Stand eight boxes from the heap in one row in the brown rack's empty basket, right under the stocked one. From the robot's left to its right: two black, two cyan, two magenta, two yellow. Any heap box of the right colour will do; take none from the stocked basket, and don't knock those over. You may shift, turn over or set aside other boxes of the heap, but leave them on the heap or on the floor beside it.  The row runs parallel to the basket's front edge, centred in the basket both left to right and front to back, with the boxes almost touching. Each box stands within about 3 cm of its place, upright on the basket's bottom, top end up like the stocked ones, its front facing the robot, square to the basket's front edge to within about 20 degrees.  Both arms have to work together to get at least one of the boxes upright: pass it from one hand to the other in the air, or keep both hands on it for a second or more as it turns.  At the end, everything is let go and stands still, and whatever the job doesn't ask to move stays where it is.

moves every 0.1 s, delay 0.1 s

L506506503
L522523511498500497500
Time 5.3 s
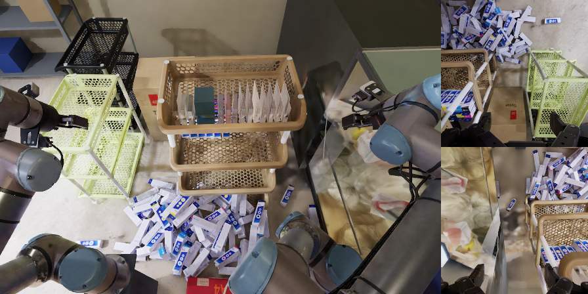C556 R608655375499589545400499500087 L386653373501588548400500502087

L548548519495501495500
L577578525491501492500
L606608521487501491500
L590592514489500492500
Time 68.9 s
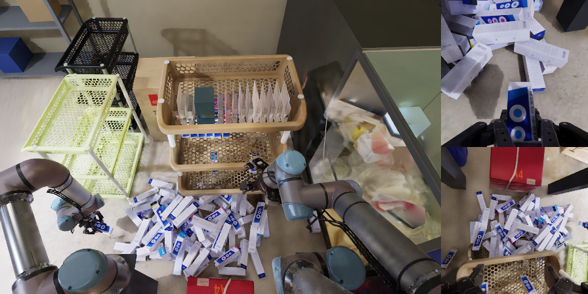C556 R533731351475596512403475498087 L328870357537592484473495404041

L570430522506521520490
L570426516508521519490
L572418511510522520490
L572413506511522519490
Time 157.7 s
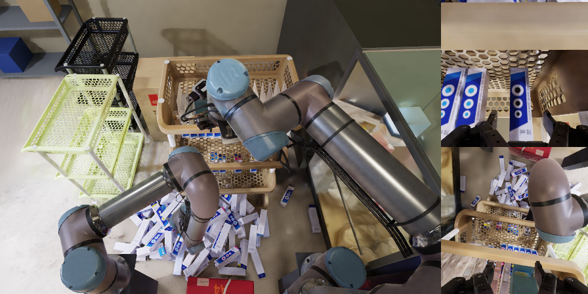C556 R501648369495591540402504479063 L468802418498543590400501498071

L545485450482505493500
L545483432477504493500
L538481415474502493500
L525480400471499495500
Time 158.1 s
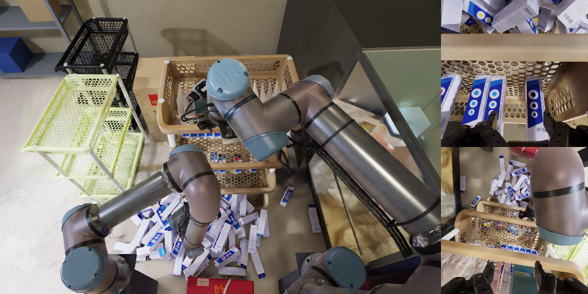C556 R501648369495591540402504479063 L478799407504555583400506501071

L507480390470496497500
L487480386471493499500
L468480388472491502500
L453481396476489504500
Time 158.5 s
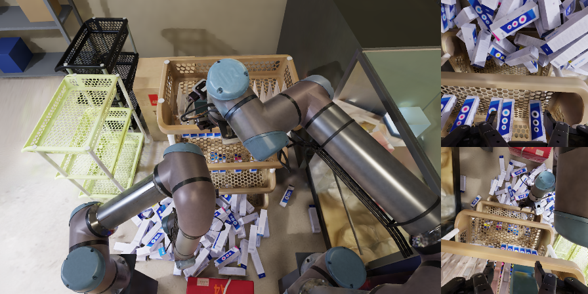C556 R501648369495591540402504479063 L481795382505574567400508498071

L445482408479488506500
L446485425484489506500
L455488446489491505500
L469492465493494503500
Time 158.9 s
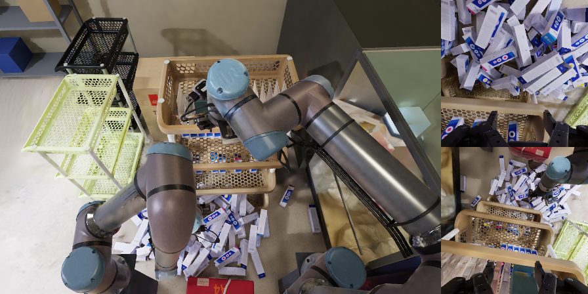C556 R501648369495591540402504479063 L469791360495585553401502488071

L482495480496497502500
L491497490
L496498495
L498499498
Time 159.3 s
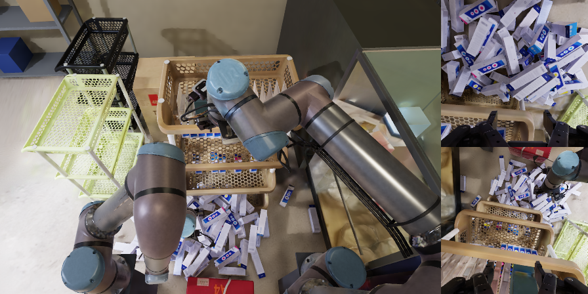C556 R501648369495591540402504479063 L463789354492587549401499484071

hold
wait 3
L499501501499499500500
L494507505497498501500
L486516511494495502500
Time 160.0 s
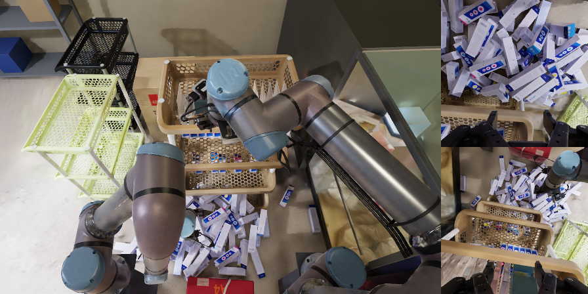C556 R501648369495591540402504479063 L462789353491587548401499484071

L476527517489493503500
L464538523485490503500
L454547528481488503500
L445554531478486501500
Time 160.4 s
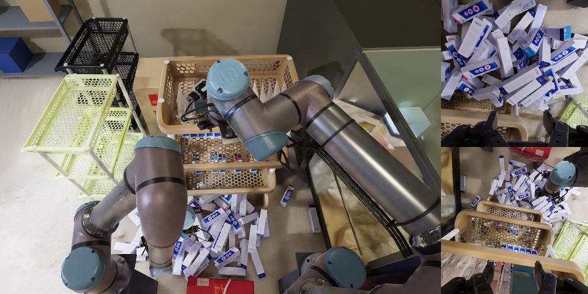C556 R501648369495591540402504479063 L458795357487590541402495479071

L437560534475485498500
L430564534474484494500
L425565534474484490500
L422565532476484486500
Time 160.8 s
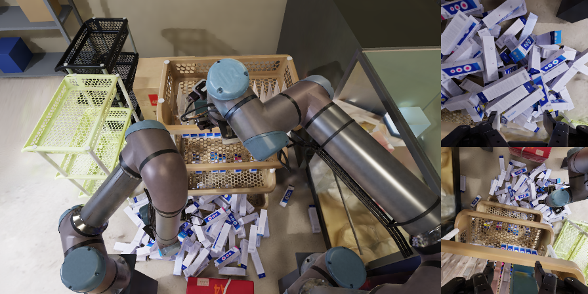C556 R501648369495591540402504479063 L444808365483596520406490468071

L420563529479484483500
L421559526482484481500
L423554522486485480500
L428547518489487480500
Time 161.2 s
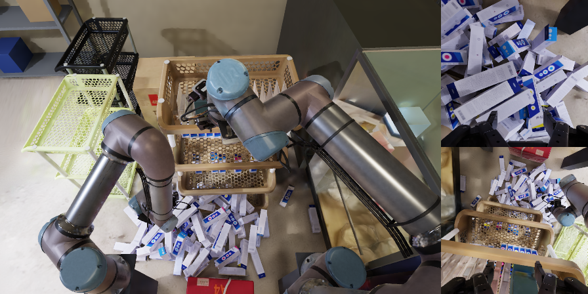C556 R501648369495591540402504479063 L425823373494600500410494458071

L436540514492488482500
L446532510495490485500
L460523506497493488500
L474515503499495492500
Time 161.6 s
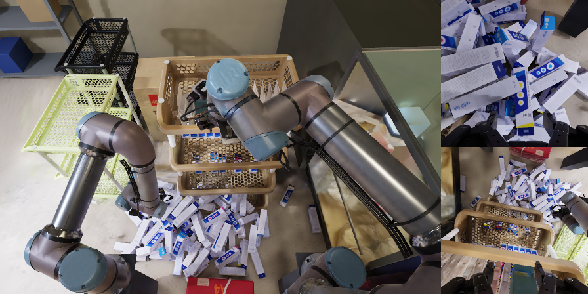C556 R501648369495591540402504479063 L410833378509599492414504449071

L485509501499497496500
L492505500
L496503500
L498502500
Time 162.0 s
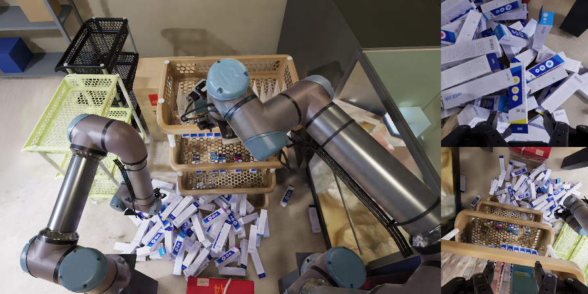C556 R501648369495591540402504479063 L405836379514599491416507446071

L499502500
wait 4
L501506499
L501512499
L502517499
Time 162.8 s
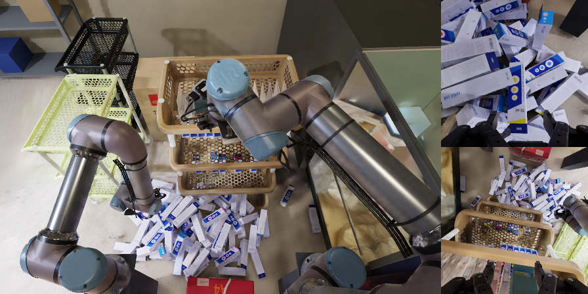C556 R501648369495591540402504479063 L405837379514599491416507446071

L503521500
L504523500
L504524500500501501500
L504524500
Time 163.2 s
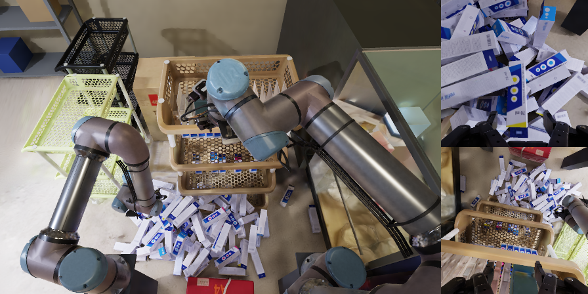C556 R501648369495591540402504479063 L405841378514599491416507445071

L503522500
L503522499
L503522499
L503523499
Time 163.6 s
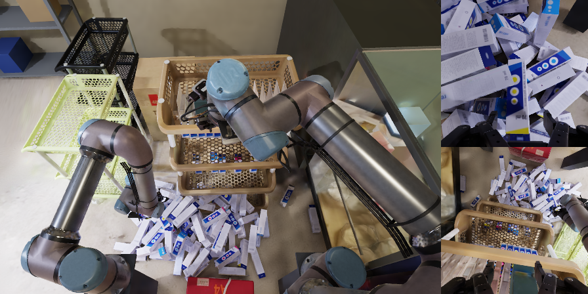C556 R501648369495591540402504479063 L406847378513599490416506446071

L504524499
L504524499
L504523499
L503521499
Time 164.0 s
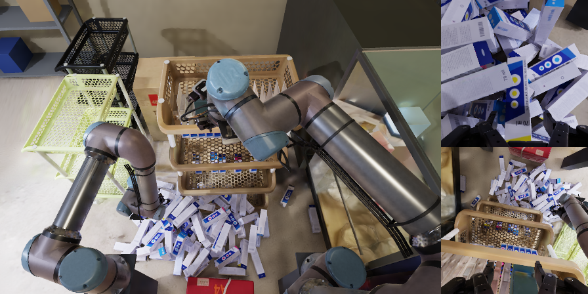C556 R501648369495591540402504479063 L406853378513599490416506446071

L503519499
L502514499500500501460
L502510499500500501460
L501506500500500501460
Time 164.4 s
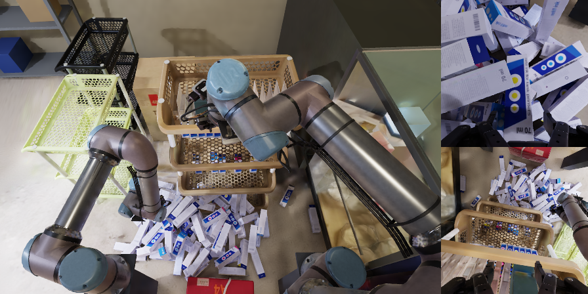C556 R501648369495591540402504479063 L407857377513599490416506446071

L501503500
L501502500500500500460
L501501500500500500460
L501501500500500500460
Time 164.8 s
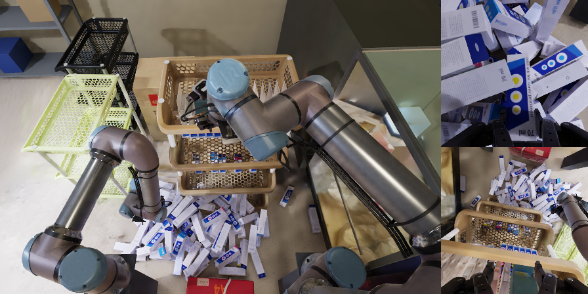C556 R501648369495591540402504479063 L407858377512599490416505446043

L501500500500500500460
L496498496
L492496493
L487494490
L485492488
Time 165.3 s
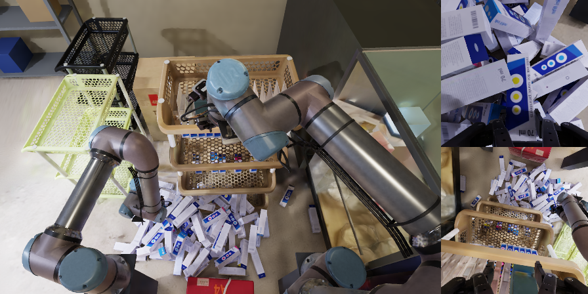C556 R501648369495591540402504479063 L407858377513599490416505446043

L485491489
L486491491
L488490490
L488488489
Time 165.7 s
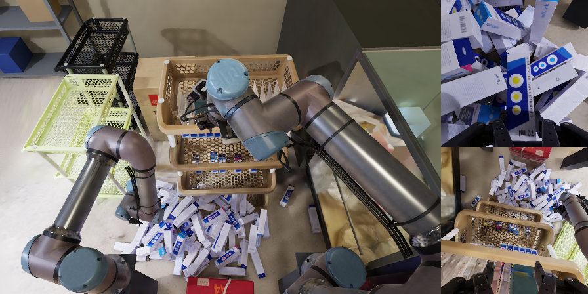C556 R501648369495591540402504479063 L403857374512599490416505446043

L490488489
L493486488
L496485487
L498483485
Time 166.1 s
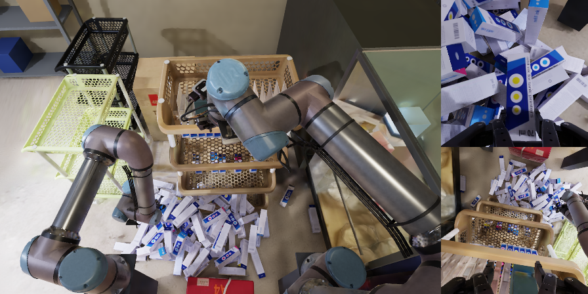C556 R501648369495591540402504479063 L400854371513599490416505446043

L499483485
L500487489
L500490493
L500494497
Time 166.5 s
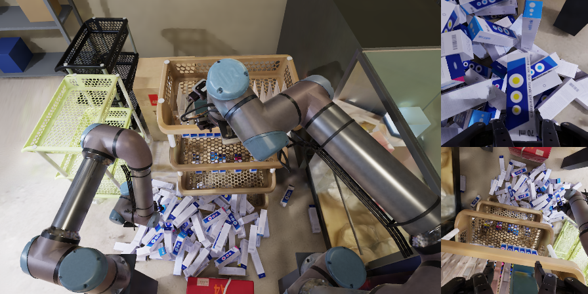C556 R501648369495591540402504479063 L400851367512599490416505446043

L501496499
L501498501
L501498501
L501498501
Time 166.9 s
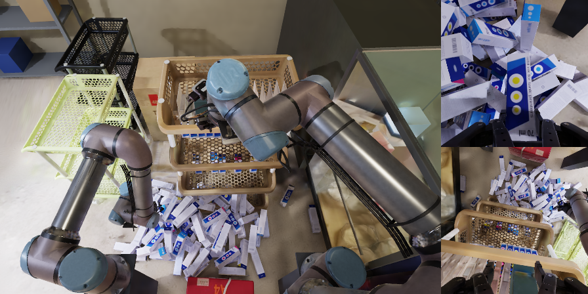C556 R501648369495591540402504479063 L400850367512599490416505446043

L501498501
L501498501
L500499502
L500499502
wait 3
L498487502
L495464503499501500490
L493452503
L494458501
L495470500
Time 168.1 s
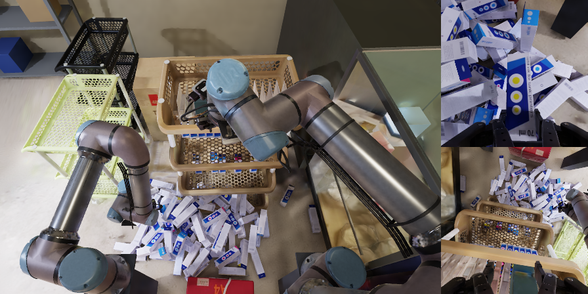C556 R501648369495591540402504479063 L399843368512599490416505446043

L497483499
L498491499
L499496499
L500498499
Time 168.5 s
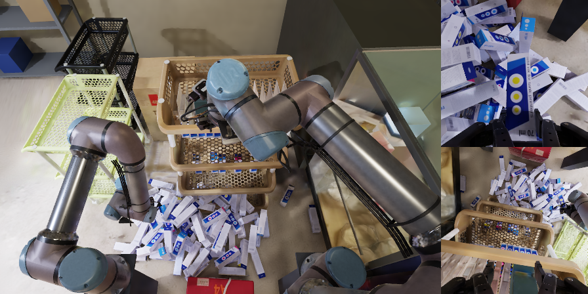C556 R501648369495591540402504479063 L398838368512599489416505447043

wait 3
L502498500500501501490
L508492502501502504490
L517483506502505508490
L528471509504507513490
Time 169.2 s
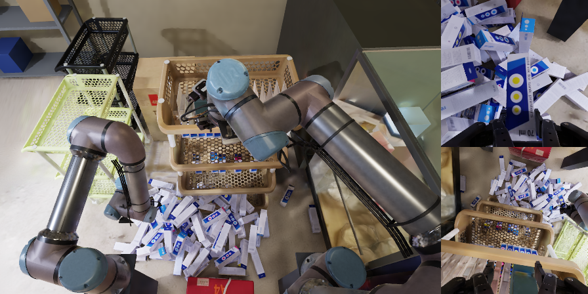C556 R501648369495591540402504479063 L399837368511599490415504447043

L541459512507509518490
L552446514511511522490
L563435514516513524490
L572425513522515524490
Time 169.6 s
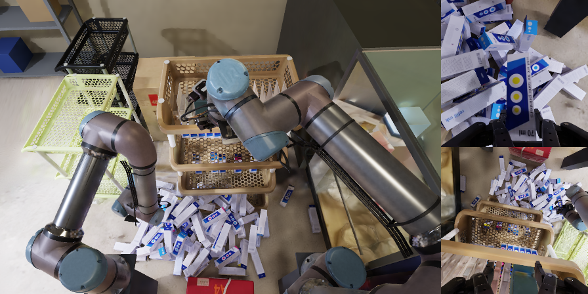C556 R501648369495591540402504479063 L408828371497600495412495453043

L580417510527516522490
L585412505531516518490
L587409500534516513490
L585411495534516508490
